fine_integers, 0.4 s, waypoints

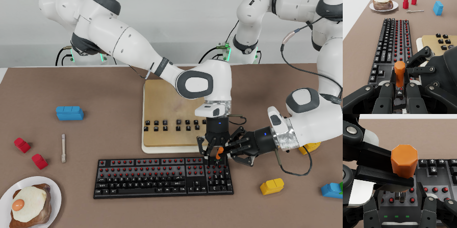R 687 156 65, 74 0 -68, 0 -100 -1, 56. L 683 161 139, 0 -85 -52, -100 0 1, 14. Camera 1059 -31 876, -58 4 -81, 4 100 2
68661,15604,6548,-28727,90,-12587,5568,68278,16108,13917,16065,-15964,8880,1356

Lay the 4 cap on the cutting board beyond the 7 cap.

68592,15348,6653,-28765,76,-12609,5651,68584,16045,13824,16092,-16024,8883,0
